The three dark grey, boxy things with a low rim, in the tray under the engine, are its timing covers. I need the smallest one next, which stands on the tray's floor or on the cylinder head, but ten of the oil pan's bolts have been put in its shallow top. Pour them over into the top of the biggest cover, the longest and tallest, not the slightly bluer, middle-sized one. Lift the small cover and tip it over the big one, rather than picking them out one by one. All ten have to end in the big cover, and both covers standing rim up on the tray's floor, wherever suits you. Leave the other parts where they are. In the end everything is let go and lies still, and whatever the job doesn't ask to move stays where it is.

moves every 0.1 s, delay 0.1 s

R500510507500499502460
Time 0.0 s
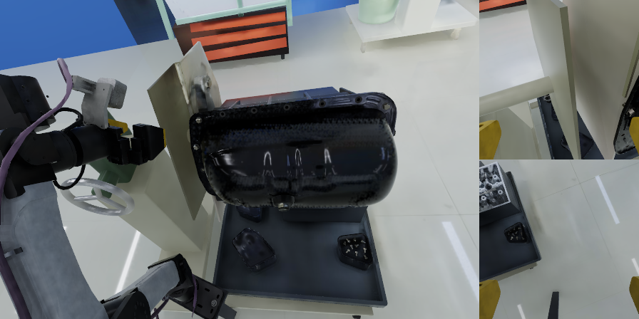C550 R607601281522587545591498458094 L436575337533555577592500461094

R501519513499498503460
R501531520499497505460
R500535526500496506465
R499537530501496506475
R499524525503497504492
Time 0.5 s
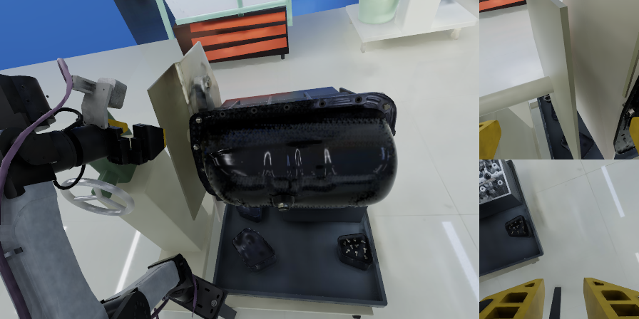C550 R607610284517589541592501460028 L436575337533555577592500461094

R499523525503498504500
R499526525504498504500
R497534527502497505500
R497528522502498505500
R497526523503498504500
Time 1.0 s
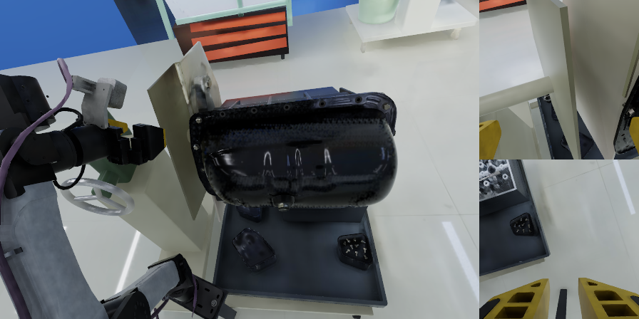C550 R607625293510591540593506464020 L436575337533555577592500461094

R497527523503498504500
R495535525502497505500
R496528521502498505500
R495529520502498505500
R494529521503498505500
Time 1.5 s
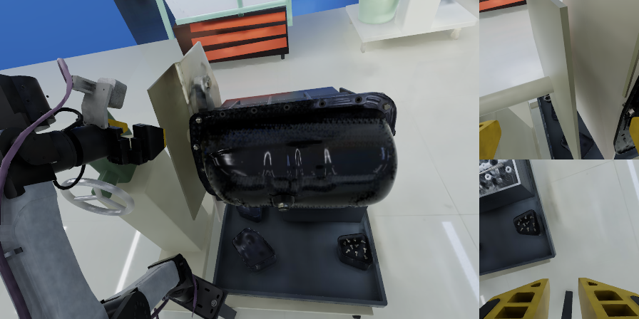C550 R606637298504592539594510466020 L436575337533555577592500461094

R492537523502497506500
R493530518501498505500
R493529518502498504500
R492529519503498504500
R490537520502497505500
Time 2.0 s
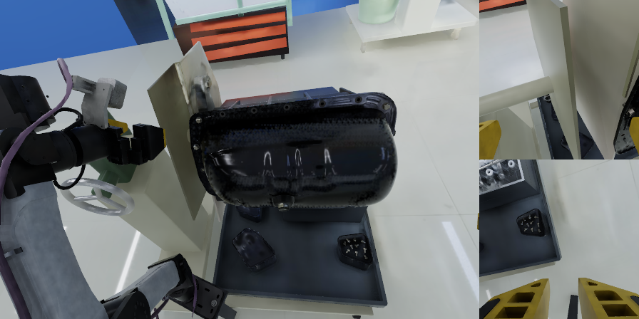C550 R604650304498592539594514469020 L436575337533555577592500461094

R492531516501498505500
R492531516501498505500
R492531517502498504500
R489539518501498505500
R489532513501498505500
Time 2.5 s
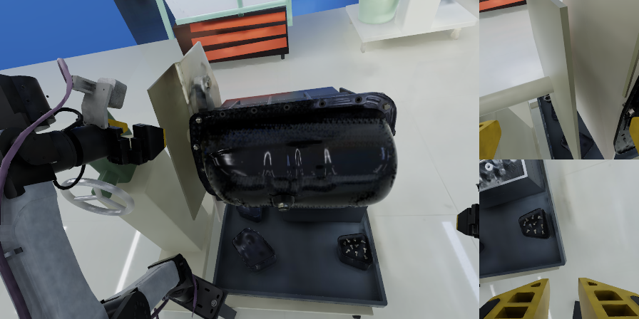C550 R601664310493593537594518472020 L436575337533555577592500461094

R490531513501498505500
R490531514502498504500
R489539516502498505500
R489533510501498505500
R489533510501498505500
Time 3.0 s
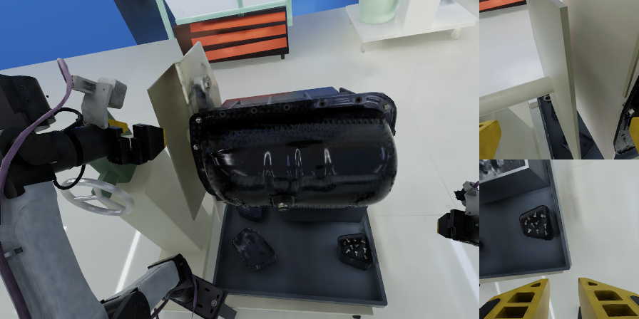C550 R599676313489593536594521474020 L436575337533555577592500461094

R489533512502498504500
R487540513502498505500
R487533508501498505500
R488533508501499504500
R488533511503499504500
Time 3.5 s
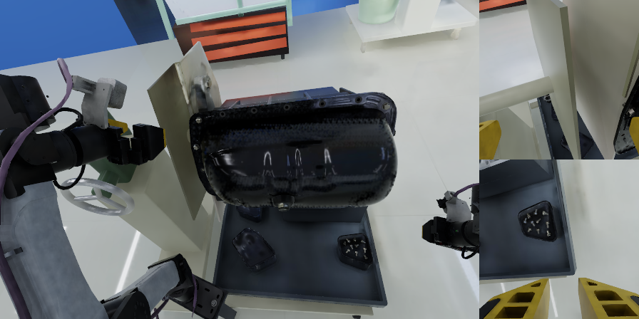C550 R595692316484593535594525476020 L436575337533555577592500461094

R486541511503498504500
R488533507501499504500
R488532507502499504500
R489532510504499504500
R487540510504499504500
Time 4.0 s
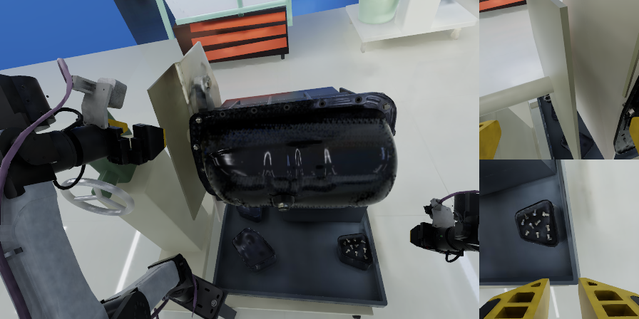C550 R592704318482592535593527477020 L436575337533555577592500461094

R488532507503499504500
R488530510505500503500
R490530514508500503500
R488539514508500503500
R489531510506500503500
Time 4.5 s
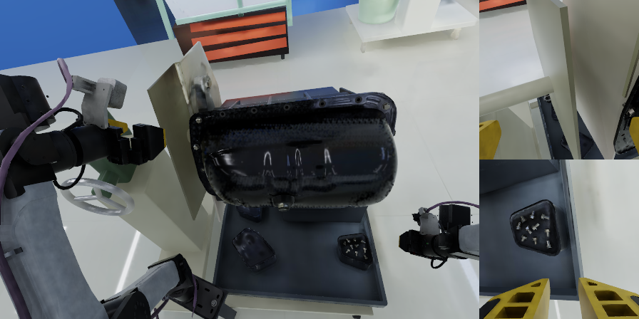C550 R588720320479590538593530479020 L436575337533555577592500461094

R490529513507500502500
R491528518510501502500
R489537518512501502500
R489530511509501503500
R490528509510501503500
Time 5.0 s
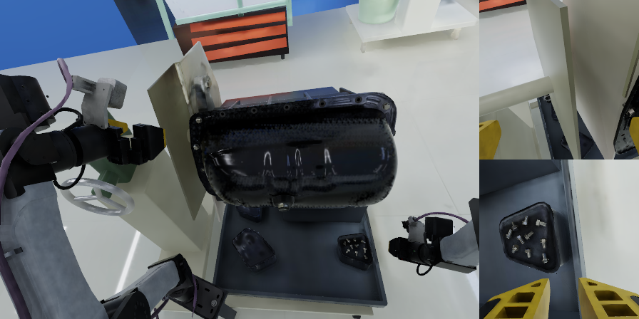C550 R585735322479587543592533480020 L436575337533555577592500461094

R492522515512501502500
R493522517513502502500
R491521512511501502500
R491517510510501502500
R494511510509501502500
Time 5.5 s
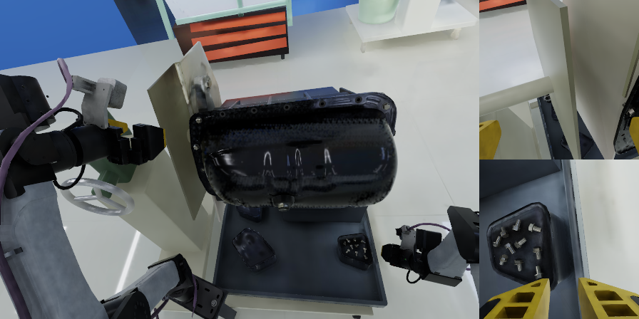C550 R583746324479583552592535481020 L436575337533555577592500461094

R494508509509501502500
R494507507508500502500
R494508505507500502500
R493509504506500502500
R493509503506500502500
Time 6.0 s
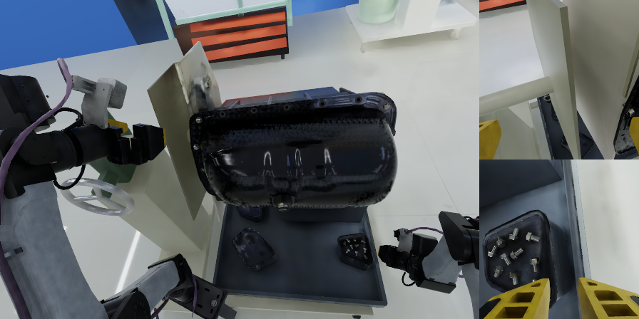C550 R582750326480578559591537483020 L436575337533555577592500461094

R493508503506500502500
R494505502504500502500
R495503502503500502500
R495501502503499502500
R495501501502499502500
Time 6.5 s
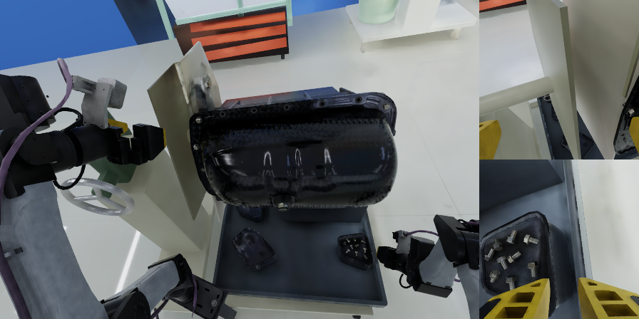C550 R581752327480576562591538483020 L436575337533555577592500461094

R495502499
R495503497
R495503497
R495503497
R495503497
R495503497
R495503498
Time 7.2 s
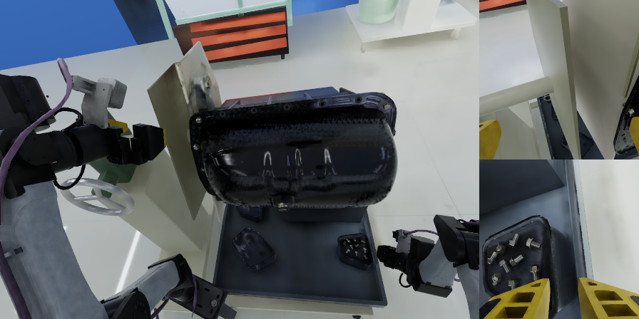C550 R581752327480575563591538484020 L436575337533555577592500461094

R497503498
R498501500
hold
hold
hold
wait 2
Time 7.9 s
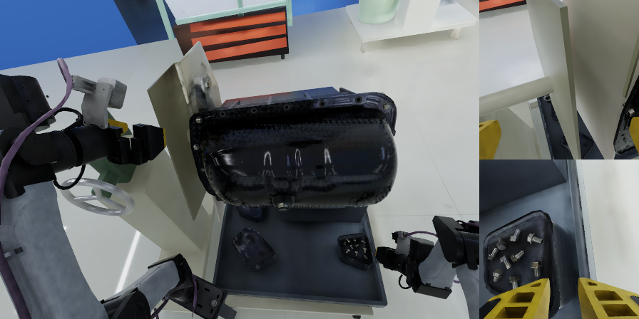C550 R580753327479575563591539484020 L436575337533555577592500461094

hold
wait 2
R495507506501498499500
R491513512503497499500
R486519517504495499500
R484522517504495499500
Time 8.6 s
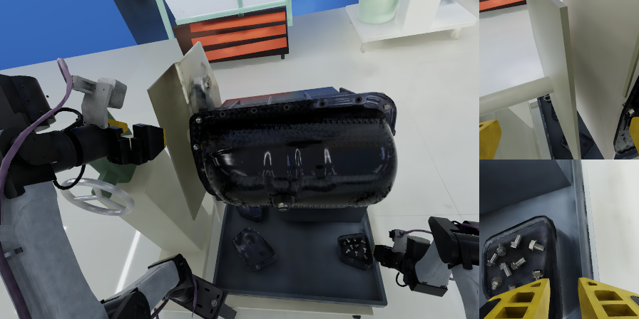C550 R579754329478573564591539486020 L436575337533555577592499461094

R488520513503496499500
R493517510502498499500
R497513506502499499500
R499511505
R500510502
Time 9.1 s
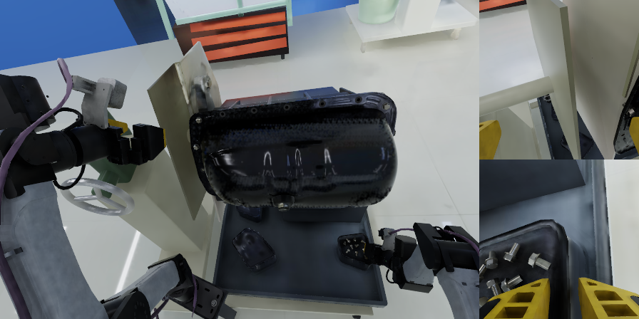C550 R574763335475570567592539494020 L436575337533555577592499461094

R500508501
R500507498
R501507495
R500507493
R501507493
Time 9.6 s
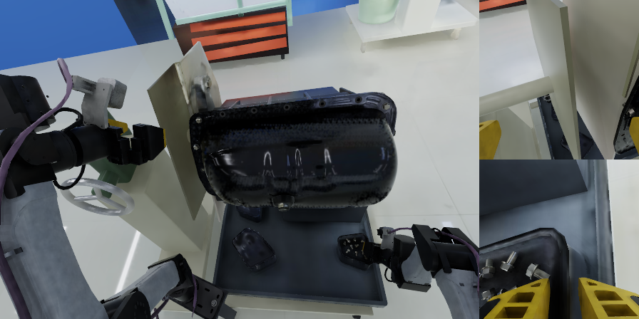C550 R574763337475568569592539495020 L436575337533555577592499461094

R501507493497501500480
R501507493497501500480
R502509491496501499493
R502510490496501499495
R502510490496501499495
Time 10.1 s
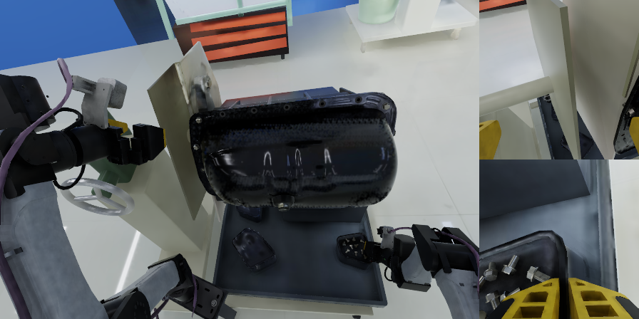C550 R574763338474567570592540496006 L436575337533555577592499461094

R501510490496501499495
R503499497497501498495
R505489503498501498495
R506477508500501498495
R507464514501501498495
R507451517503501498495
R507439522506500498495
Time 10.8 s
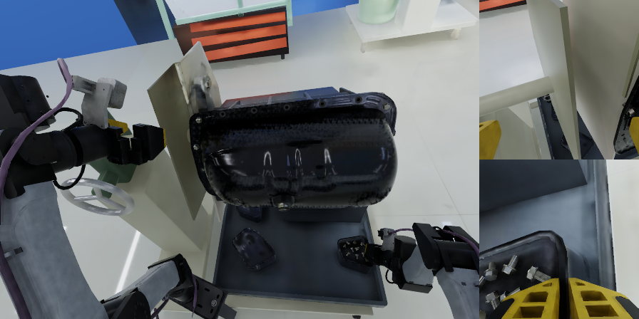C550 R574762335475570567592539494006 L436575337533555577592499461094

R507443529509500498495
R508453533511499498495
R507466530511500498495
R506473524509499498495
R505474523508500498495
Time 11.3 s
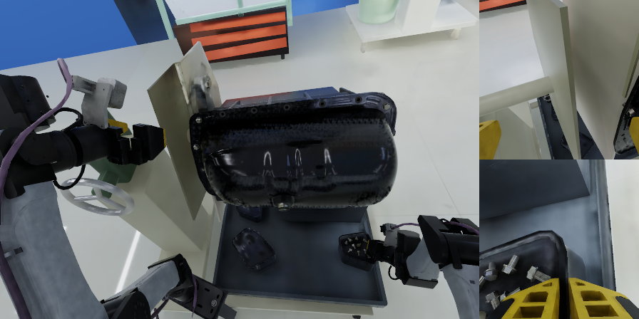C550 R574753335475571565592539492006 L436575337533555577592499461094

R505474523508500498495
R505474523508500498495
R505474523508499499495
R504474523509499499495
R504475522508499499495
R504475521508499499495
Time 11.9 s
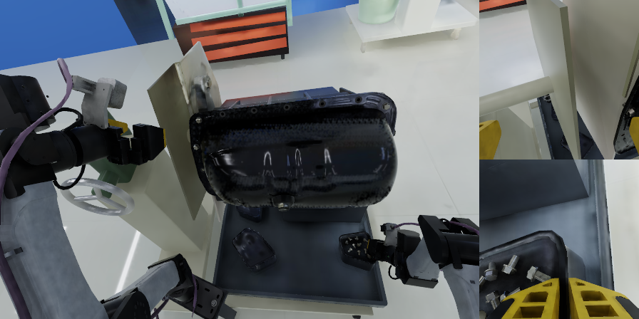C550 R575753335476571566592538492006 L436575337533555577592499461094

R504475521508499499495
R504475521508499499495
R504476521508499499495
R504476521508499499495
R503478519507499499495
R503482515506499500495
R502485513506499500495
R502485513506499500495
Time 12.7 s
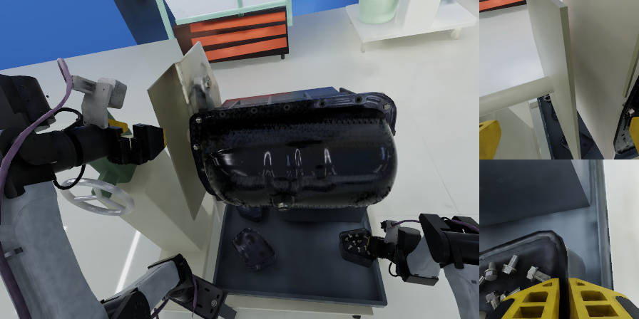C550 R575751337476570567592538493006 L436575337533555577592499461094

R502485513506499500495
R502485513505499500495
R502485513506499500495
R501486512505499500495
R501486512505499500495
R501487511505499500495
R501487511505499500495
R501476511504499500495
R500465511502499500495
R491449506501497501495
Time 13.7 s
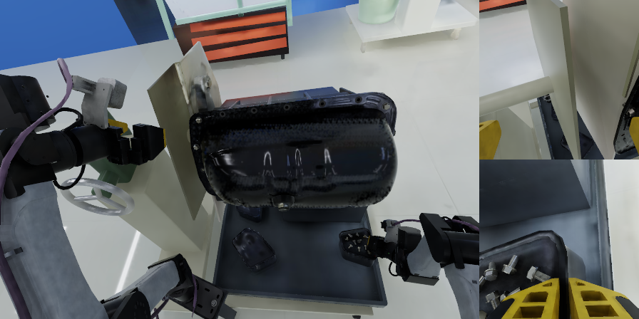C550 R575750338476570567592538493006 L436575337533555577592499461094

R483440501499495501495
R470454493500493501495
R461475486499491501495
R457494479499491501495
R457503476498491501495
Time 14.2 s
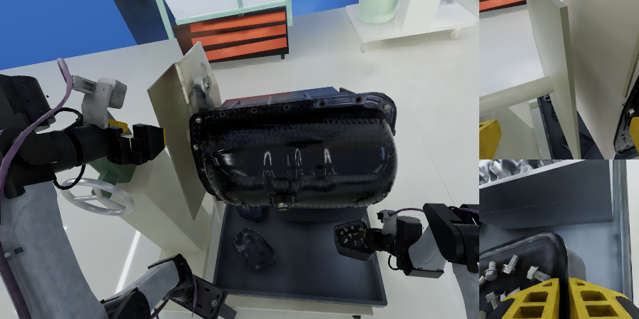C550 R566731336471570566593538500006 L436575337533555577592499461094

R458499482500492501495
R460493492503493501495
R459490499504493501495
R459490501504494501495
R459490503503494501495
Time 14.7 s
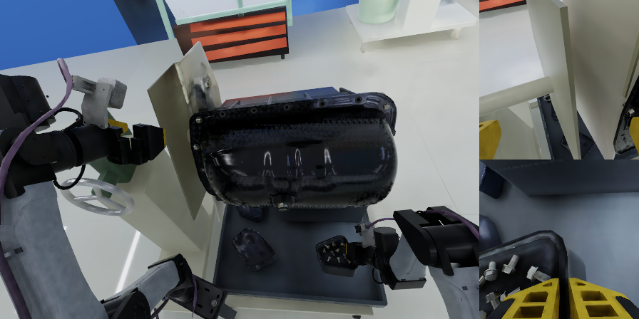C550 R548733327462572557591538513006 L436575337533555577592499461094

R459489508503495500495
R459489513503495500495
R459488518503495499495
R460487522503496498495
R462487523503496497495
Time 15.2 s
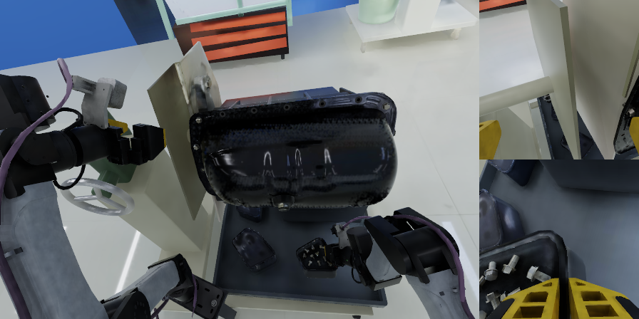C550 R529732328455572554589537526006 L436575337533555577592499461094

R462488523502496496495
R464489524502496495495
R464488526502496494495
R465488527502496493495
R465489527502496492495
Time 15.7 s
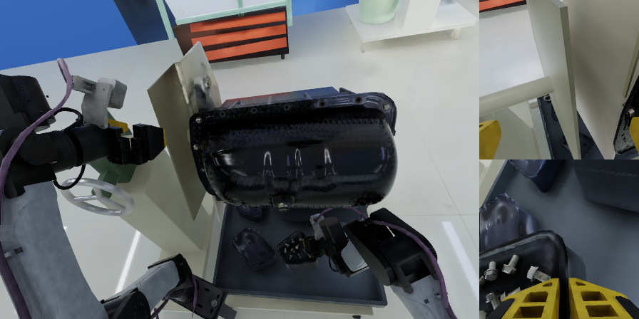C550 R513729335453572551588532535006 L436575337533555577592499461094

R466491527502496492495
R468494525502496491495
R482501515500498492495
R484507513500497490495
R483513511500496486495
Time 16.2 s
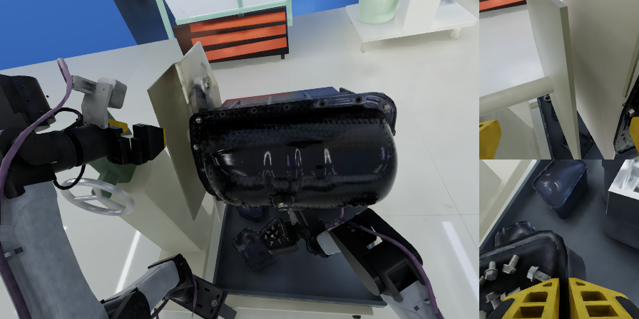C550 R497721347453571553586525544006 L436575337533555577592499461094

R487515510500497487495
R489510508503496487495
R493507505504496486495
R497507507505496484495
R498506509506497484495
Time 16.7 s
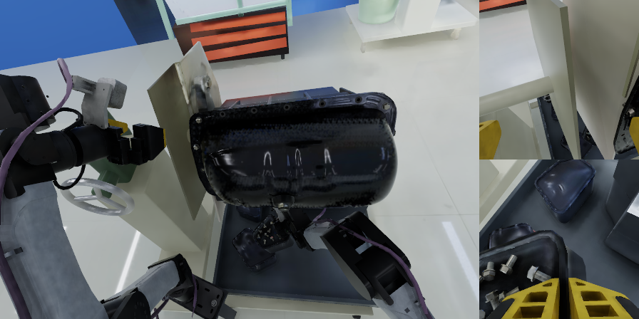C550 R490721351458574552585512551006 L436575337533555577592499461094

R497505509508496483495
R496505508509496483495
R494506508510495481495
R493506508511495480495
R492506509512495480495
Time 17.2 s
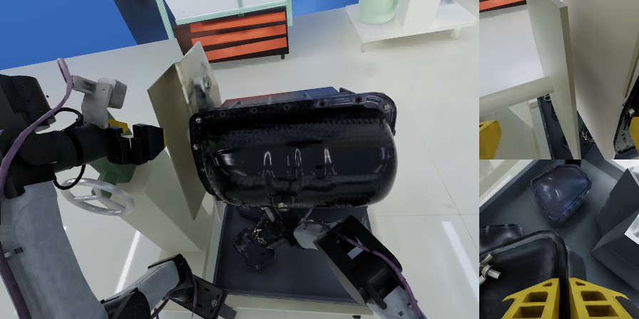C550 R486719353467575557581492558006 L436575337533555577592499461094

R493505508512496480495
R497506508510497484495
R499506508510498486495
R501506508509499487495
R500505508510499487495
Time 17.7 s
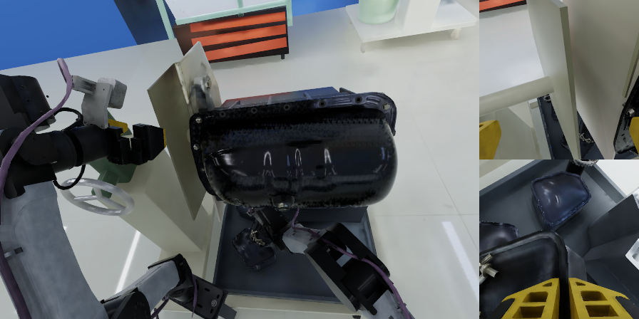C550 R480719354473574562573475563006 L436575337533555577592499461094

R499503508509500488495
R497503508510499489495
R496502508510499489495
R500503508508500491495
R503502508507502494495
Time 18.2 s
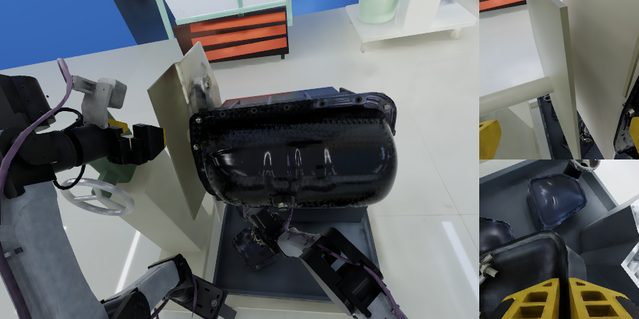C550 R478720354477572566566461565006 L436575337533555577592499461094

R505501509506503496495
R505500509505504497495
R505500509505504497495
R504500509505504497495
R504500509505503497495
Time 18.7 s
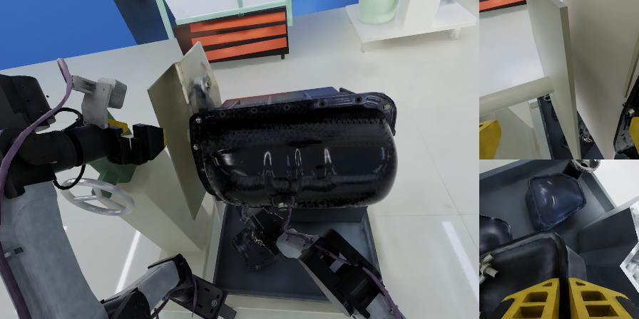C550 R477721354479571567564459565006 L436575337533555577592499461094

R504501508505503497495
R504501508505503497495
R504501508505503498495
R504501508504503498495
R504501508504504498495
R504501508504504498495
R504501508504503498495
R504502508504503498495
R504502507504503498495
R504502507504503498495
R504502507504503498495
R504502507504503498495
R504502507504503498495
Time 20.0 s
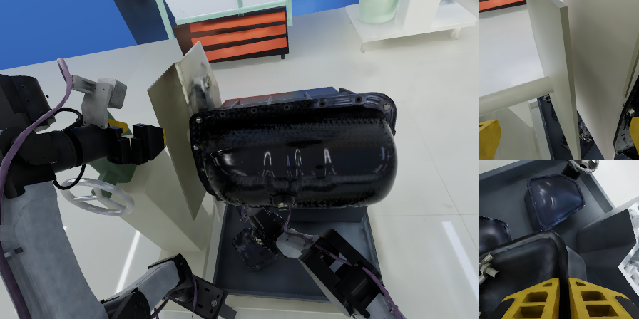C550 R477720354479571567564458565006 L436575337533555577592499461094

R504501507504503498495
R503499506504503499495
R501496505503502499495
R499495505
R499495504
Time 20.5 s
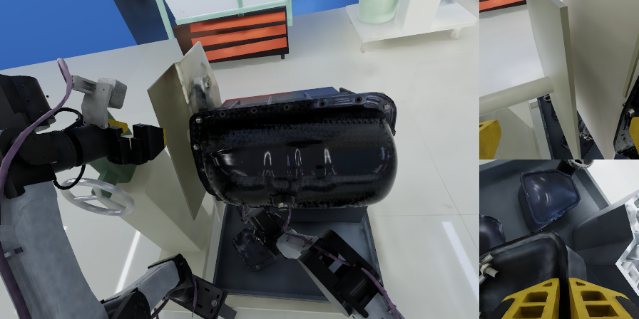C550 R479722355482570569564456562006 L436575337533555577592499461094

R499496503
R500498502
R499498501
R497499501503499498495
R495500501505498496495
R491504502509496494495
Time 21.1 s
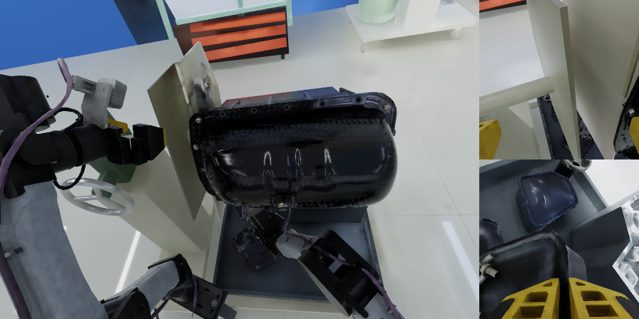C550 R478721356482569570564454562006 L436575337533555577592499461094

R488507503512494493495
R487507502514494492495
R488504502514494491495
R489498502514495491495
R488492503514496492495
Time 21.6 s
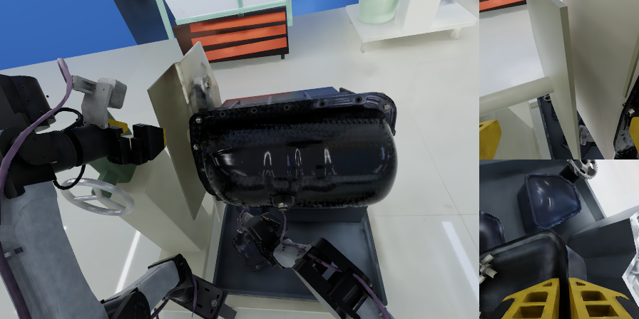C550 R475727354483563575554442561006 L436575337533555577592499461094

R489489504513497493495
R489488503513498493495
R490490502513498492495
R491492500512498492495
R492494499512498492495
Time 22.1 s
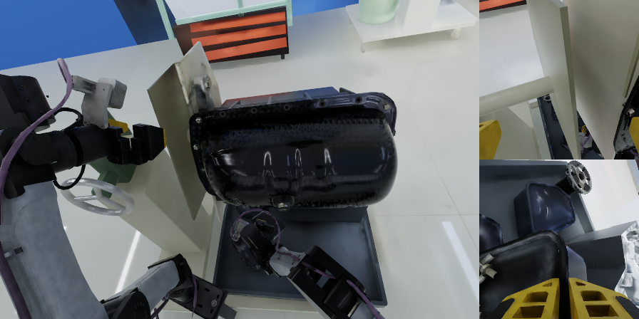C550 R470727353483555582544430557006 L436575337533555577592499461094

R493495499512498492495
R493494499512498492495
R493493499513498492495
R492492499513498492495
R492492499513498492495
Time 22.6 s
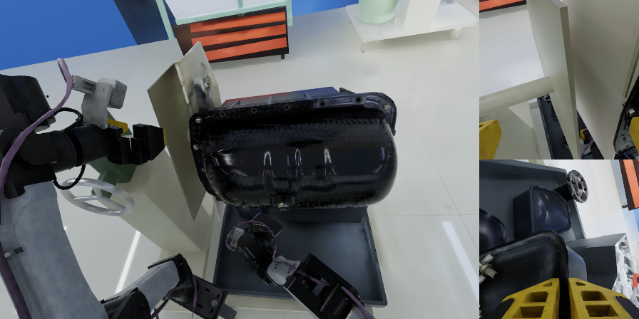C550 R467729350484548586533420551006 L436575337533555577592499461094

R492493498513498493495
R492493497513498493495
R492494495514498492495
R492494494514497491495
R490492492516497490495
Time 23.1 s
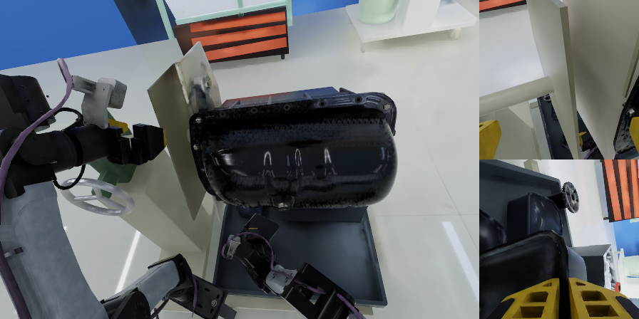C550 R463730348483539591522412542006 L436575337533555577592499461094

R490491491517496490495
R493491494514498492495
R495491494513498492495
R497490496512499493495
R497490496512499494495
